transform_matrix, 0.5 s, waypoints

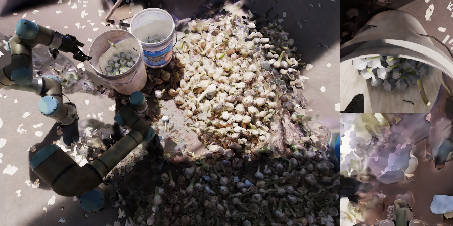R 475 -4 97, -1 -1 -100, -8 100 -1, 11. L 374 361 426, 48 -2 -88, 3 100 -1, 88. Camera 448 -375 1352, 14 23 -96, 86 -52 0
right matrix: -0.997 -0.076 -0.007 0.475 -0.076 0.997 -0.006 -0.004 0.007 -0.005 -1.000 0.097; gripper: 0.011
left matrix: -0.878 0.026 0.477 0.374 0.017 1.000 -0.024 0.361 -0.478 -0.013 -0.878 0.426; gripper: 0.088

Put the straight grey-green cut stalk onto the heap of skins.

right matrix: -0.967 -0.255 -0.003 0.355 -0.255 0.967 -0.004 -0.075 0.003 -0.003 -1.000 0.087; gripper: 0.000
